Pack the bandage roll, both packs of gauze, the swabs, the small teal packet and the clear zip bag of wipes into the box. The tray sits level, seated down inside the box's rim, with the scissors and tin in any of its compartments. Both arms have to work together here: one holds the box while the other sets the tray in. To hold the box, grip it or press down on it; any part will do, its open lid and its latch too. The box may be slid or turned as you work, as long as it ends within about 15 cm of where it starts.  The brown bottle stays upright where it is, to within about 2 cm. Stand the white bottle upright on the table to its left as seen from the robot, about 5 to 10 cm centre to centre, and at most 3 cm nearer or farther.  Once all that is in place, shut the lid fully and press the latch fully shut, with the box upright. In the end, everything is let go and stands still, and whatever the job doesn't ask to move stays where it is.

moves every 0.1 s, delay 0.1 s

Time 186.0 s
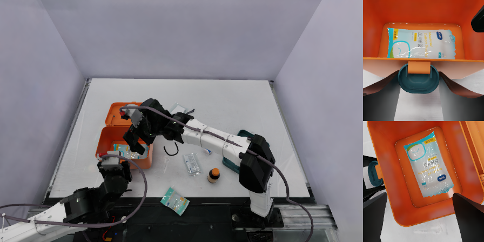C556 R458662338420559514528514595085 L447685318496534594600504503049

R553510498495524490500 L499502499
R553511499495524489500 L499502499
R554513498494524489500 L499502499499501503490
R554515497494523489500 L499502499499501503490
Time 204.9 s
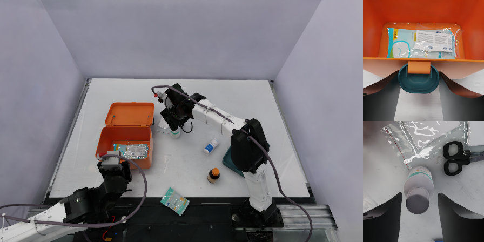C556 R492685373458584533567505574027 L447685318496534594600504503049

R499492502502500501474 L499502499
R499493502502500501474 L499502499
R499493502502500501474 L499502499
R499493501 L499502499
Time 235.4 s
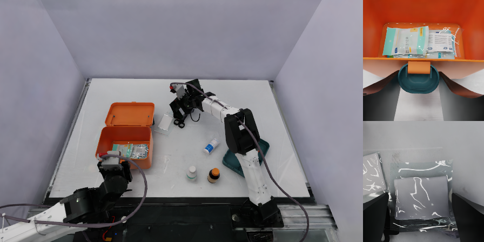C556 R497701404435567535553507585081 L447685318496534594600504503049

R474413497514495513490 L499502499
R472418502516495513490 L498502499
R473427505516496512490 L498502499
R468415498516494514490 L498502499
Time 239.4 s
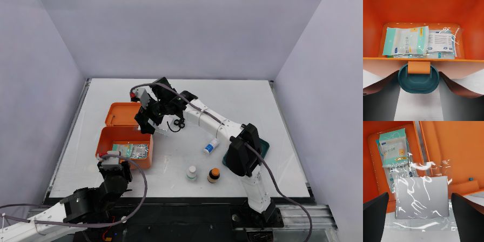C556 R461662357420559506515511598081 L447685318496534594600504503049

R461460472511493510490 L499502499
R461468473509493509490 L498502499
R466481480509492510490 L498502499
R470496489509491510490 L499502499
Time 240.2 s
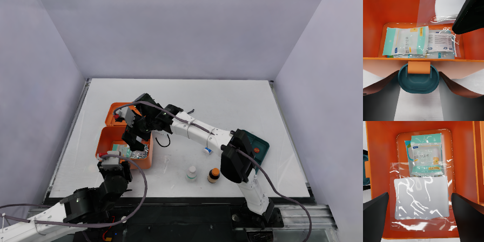C556 R451670341422563494502512599081 L447685318496534594600504503049

R481522506509494499490 L499502499
R482523505510495496490 L499502499
R482519505510496494490 L499502499
R484512506510497496490 L498502499
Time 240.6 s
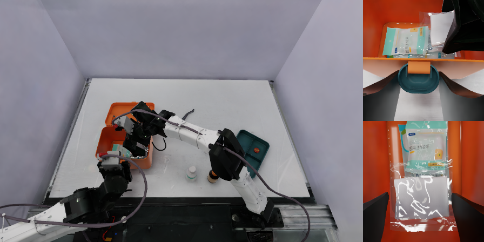C556 R449685340429570490498512599081 L447685318496534594600504503049

R488509509509498498490 L498502499
R488505510509498501490 L498502499
R486506510509499501490 L498502499
R486506508508499502490 L498502499
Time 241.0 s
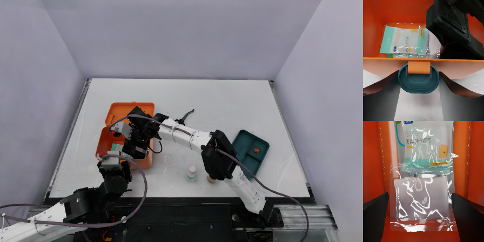C556 R449692340435575490497511599081 L447685318496534594600504503049

R488504507508499502490 L499502499
R490503506507499501514 L498502499
R491503506507499501506 L498502499
R491503506506499502505 L498502499
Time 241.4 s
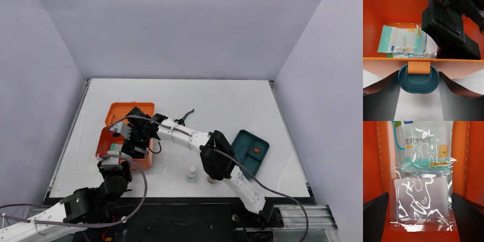C556 R448694341435576491497510599083 L447685318496534594600504503049

R489496505506499504500 L498502499
R487487506507499506500 L498502499
R487485506506499506500 L499502499
R488465505505499510500 L499502499
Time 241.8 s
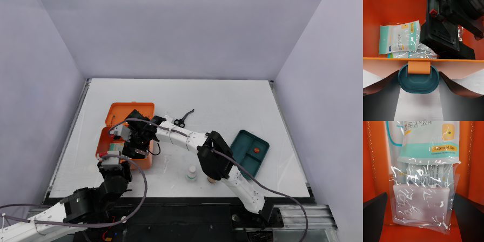C556 R448697341438578492498508600085 L447685318496534594600504503049

R491445503503499514500 L498502499
R493425503502500521500 L498502499
R494428501502500520500 L498502499
R494418500501499525500 L498502499
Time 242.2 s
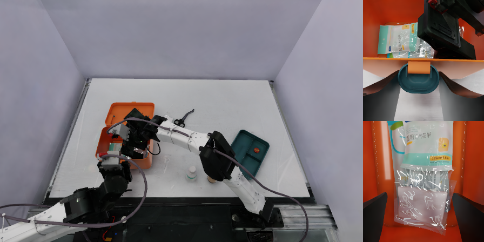C556 R447690341432574494496504600085 L447685318496534594600504503049

R494414504500504525491 L498502499
R498412504498509524490 L498502499
R503416509497517518493 L498502499
R508422512497523513500 L498502499
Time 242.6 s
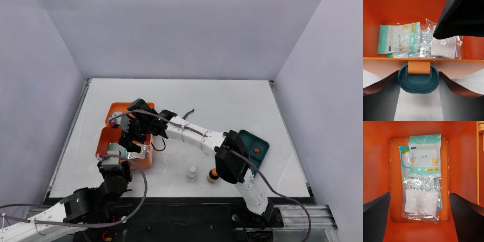C556 R446670341420560498498501600077 L447685318496534594600504503049

R518442520497528508500 L499502499
R525458528497531505500 L499502499
R533471533497533504500 L498501499
R539481537496534503500 L498502499
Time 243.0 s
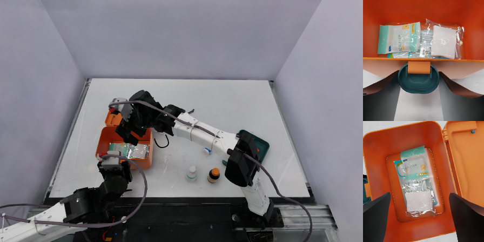C556 R448657345418555515519502598076 L447685318496534594600504503049

R543488541497535502500 L498502499
R542489543498535503500 L498502499
R542489542499535504500 L498502499
R541488541499534505500 L499502499
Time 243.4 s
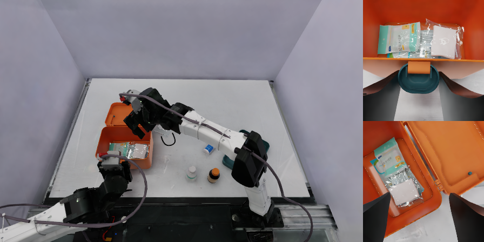C556 R460659357429559538550503587076 L447685318496534594600504503049

R541489540500534505500 L498502499
R540490540501535506500 L498502499
R539495538501535505500 L498502499
R539498536501535505500 L498502499
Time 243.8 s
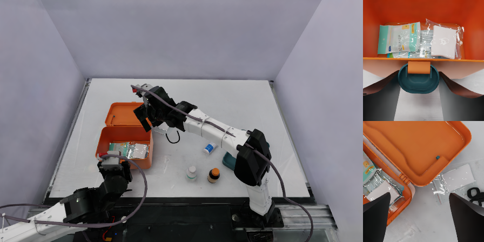C556 R469662366441560554570503572076 L447685318496534594600504503049

R538502536501535505500 L498502499
R538510536501535504500 L498502499
R538519535500536503500 L499501499
R536528534500536502500 L498502499
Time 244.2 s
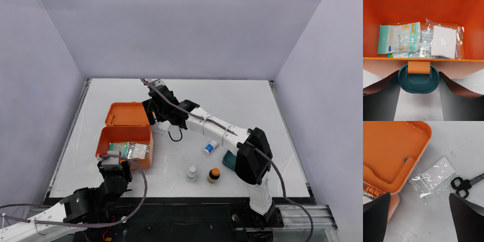C556 R478663375458559569587504549076 L447685318496534594600504503049

R536537533499536501500 L498501499
R537537533499536501500 L498502499
R538534532499536501500 L498502499
R539528533500537501500 L498502499
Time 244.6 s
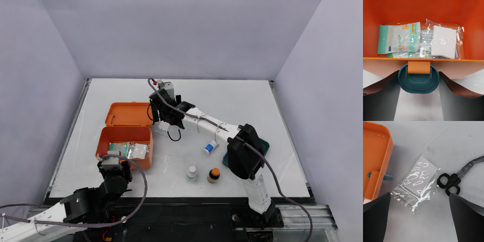C556 R486675383480561577597503523076 L447685318496534594600504503049

R538523533501537501500 L498502499
R537520530502535501500 L499502499
R533514521502528500500 L498502499
R532513517501525500500 L498502499
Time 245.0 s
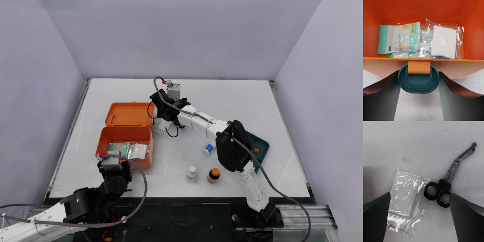C556 R494685393505562578600503492076 L447685318496534594600504503049

R529509515501523499500 L498502499
R526507516502521500500 L499502499
R527508514501520499500 L498502499
R527509509500517498500 L498502499
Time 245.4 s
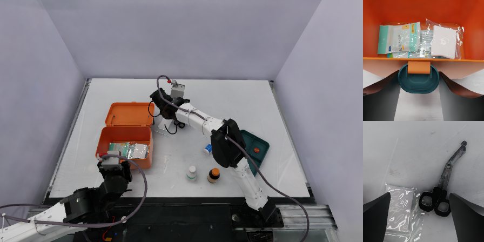C556 R497688397515562577598504479076 L447685318496534594600504503049

R524506509501515498500 L498501499
R523504508501513498500 L498502499
R521503508501513498500 L498502499
R521502509501513498500 L499502499
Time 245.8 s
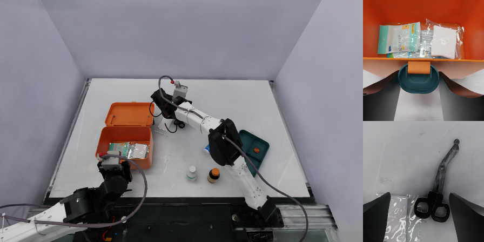C556 R500691398521563574595503470076 L447685318496534594600504503049

R522503509501513497500 L499502499
R522503506501511497500 L498501499
R520501504501509497500 L498502499
R519499504501508497500 L498502499
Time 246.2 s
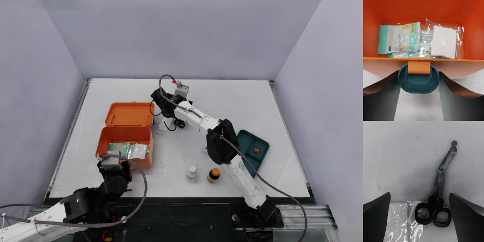C556 R501693400525564573593503465076 L447685318496534594600504503049

R517498504501507497500 L498502499
R517498504501507497500 L498502499
R516497505502506497500 L498501499
R515498504502506497500 L498502499
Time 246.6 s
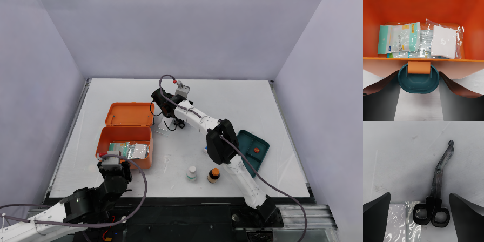C556 R503693400527564572593503462076 L447685318496534594600504503049

R510498503501504498500 L498502499
R504499501 L499502499
L499502499
R498501499 L498502499
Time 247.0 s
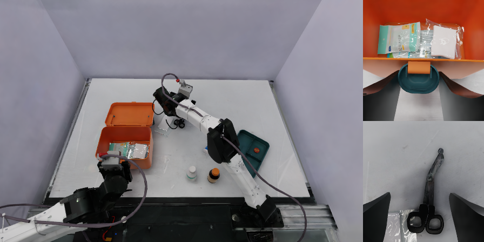C556 R506692401532562572591501458076 L447685318496534594600504503049

R498501499 L498502499
R498501499 L498502499
R498500499 L498502499
R498500499 L498502499
R498500499 L498501499
R498500499 L498502499
R498500499 L499502499
R498500499 L499501499
R503509498500500500462 L498502499
R506516497500502500462 L498502499
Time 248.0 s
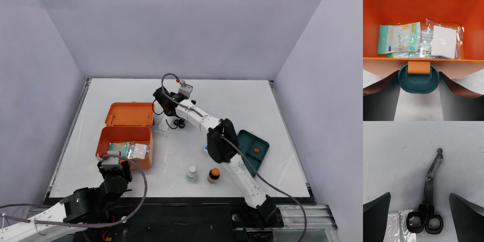C556 R506692401533562572591501458071 L447685318496534594600504503049

R508518496500502500473 L498502499
R505509498502502502500 L498502499
R503502502504502504500 L498502499
R502496503505502504500 L498502499
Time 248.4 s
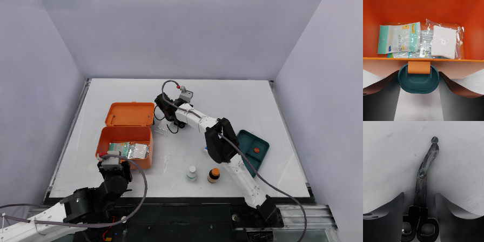C556 R508701399535563570590497457039 L447685318496534594600504503049

R502498502503502503500 L498502499
R502501502502502503500 L499502499
R503504501501502502500 L498502499
R503506501 L498502499
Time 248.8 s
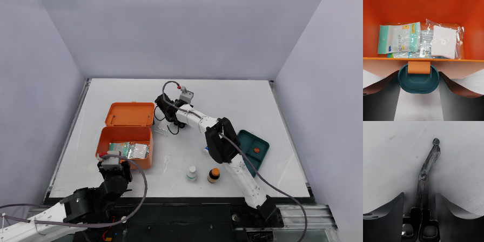C556 R508701399534562571590500457039 L447685318496534594600504503049

R503508499 L498502499
R504509499 L498502499
R504509498 L498502499
R505509497 L498502499
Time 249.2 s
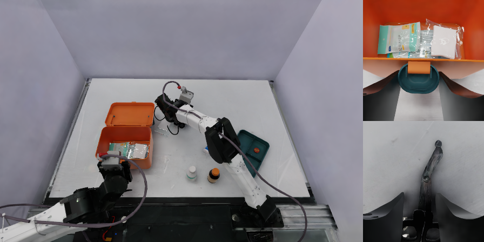C556 R508701400534560572590502456039 L447685318496534594600504503049

R505509496 L498502499
R505509496 L498501499
R505509495 L498502499
R505509495497500500500 L498502499
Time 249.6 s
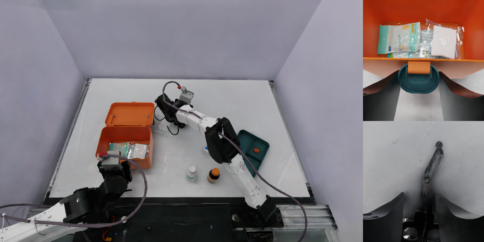C556 R508701401534560573590503456039 L447685318496534594600504503049

R505509495497500500467 L498502499
R505509494496500500467 L498502499
R503509494496500501478 L498502499
R502509494495499501491 L498501499
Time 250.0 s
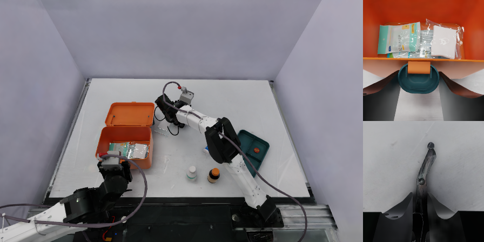C556 R509701401535559573589502455016 L447685318496534594600504503049

R502509494495499501491 L498502499
R502509494495499501491 L499502499
R502509494495499501490 L498501499
R502508494495499501490 L498502499
R503508494495499501490 L498502499
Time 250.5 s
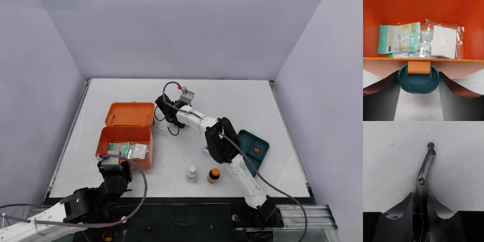C556 R509701401535559573589503455016 L447685318496534594600504503049

R503509494495499501490 L498502499
R502509494495499501490 L498501499
R502509494495499500490 L498502499
R502509494495499500490 L499502499
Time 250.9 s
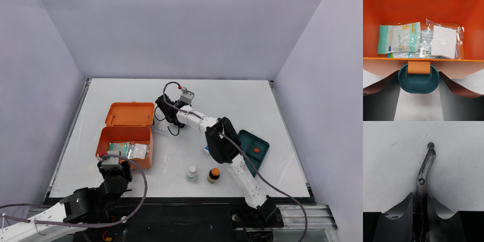C556 R509701401535559573589503455016 L447685318496534594600504503049

R502509494495499500490 L498502499
R506494492495500500490 L498502499
R510480489495500500490 L498502499
R521478480495500500490 L498501499
R531476473497501501490 L498502499
R537475472 L498502499
R535473478504502503490 L498502499
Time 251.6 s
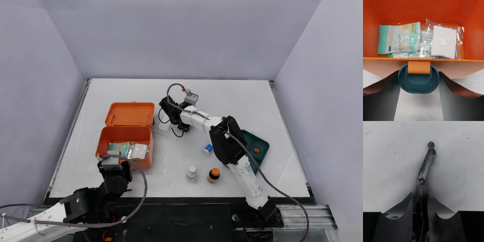C556 R516701393537564567589496455016 L447685318496534594600504503049

R529471486507502504490 L498502499
R526469489509501505490 L498502499
R526469490510501505490 L498502499
R527469489511501505490 L498501499
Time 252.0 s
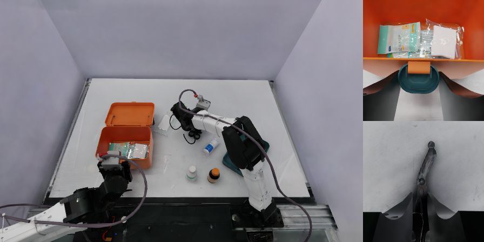C556 R531701381539567564588494453016 L447685318496534594600504503049

R528469490510501504490 L498501499
R527470491510501503490 L498502499
R527472490510501503490 L498502499
R528474489509500502490 L498502499
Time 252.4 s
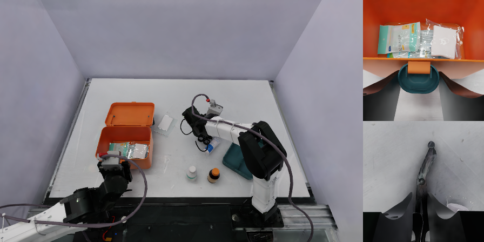C556 R541698374539566564587496450016 L447685318496534594600504503049

R530475488508500502490 L499501499
R530475489508500502490 L498502499
R530476489508500502490 L498502499
R530477487508500501490 L498502499
